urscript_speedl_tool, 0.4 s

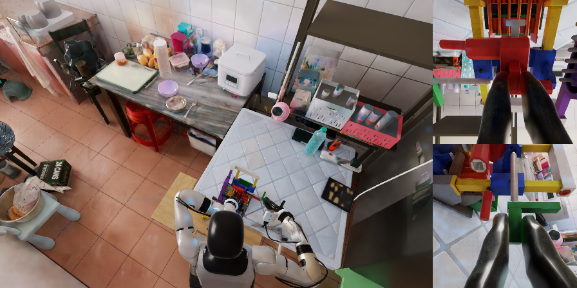R 253 1030 392, -52 29 80, 26 -84 48, 12. L 122 1032 417, 36 59 72, -88 -2 47, 10. Camera 1199, 1 82 57, 100 -2 0

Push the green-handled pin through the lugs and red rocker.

speedl(in_tool([0.000, 0.000, 0.001, 0.00, 0.00, -0.01]), a=5) # right
rq_move(255) # right
speedl(in_tool([-0.005, 0.003, 0.016, 0.00, 0.00, 0.00]), a=5) # left
rq_move(255) # left
